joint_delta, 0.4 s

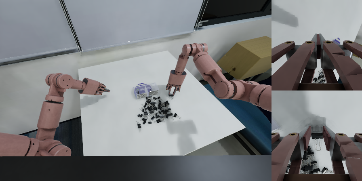R joints -33 92 109 -37 -8 92 16, 581 -245 28, 0 0 -100, -19 -98 0, 25. L joints -109 -116 92 -108 -2 87 -64, 570 187 77, 48 -46 -74, 53 -52 67, 0. Torso joints 67. Base. Camera 59 0 658, 66 0 -75, 0 -100 -1

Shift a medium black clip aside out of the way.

R500496505524501478498515
